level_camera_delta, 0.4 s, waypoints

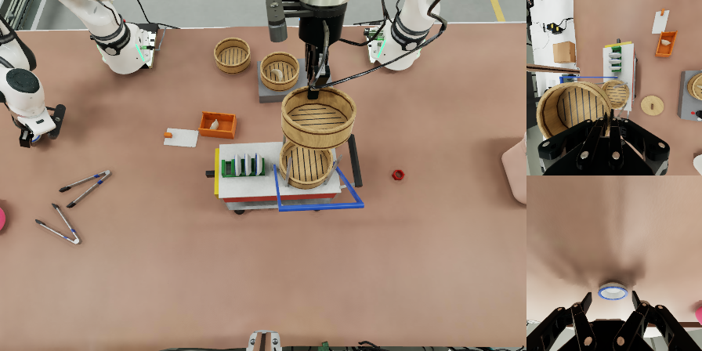R -864 915 511, -58 82 -1, 2 1 -100, 83. L 92 505 373, 1 94 -34, -4 34 94, 8. Camera 933, -2 94 35, 100 2 0

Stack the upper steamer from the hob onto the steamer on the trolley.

R499502498500500500501 L502542500500500500492
